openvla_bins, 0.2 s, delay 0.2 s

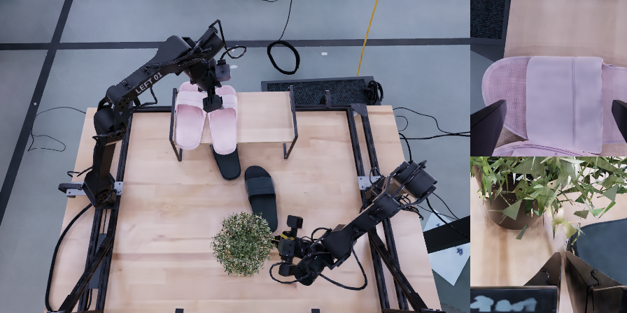R 116 262 975, -72 -5 69, 18 -98 12, 2. L -47 -190 977, 42 33 84, 12 90 -41, 79. Camera 1050, -2 -40 -92

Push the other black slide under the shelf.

128 129 137 128 128 128 5 128 128 128 128 128 128 255
